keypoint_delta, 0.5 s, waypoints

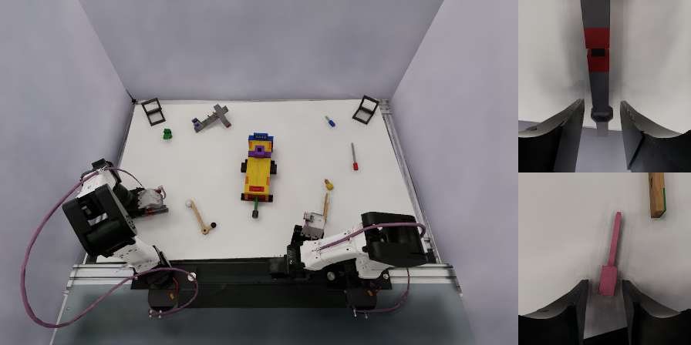R 142 939 298, 19 59 79, 97 1 -24, 37. L -458 930 390, 10 99 2, 22 0 -98, 40. Camera 961, -1 86 51, 100 1 0

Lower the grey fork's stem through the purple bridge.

R499503500508500499500498501 L501500500501500496499500505
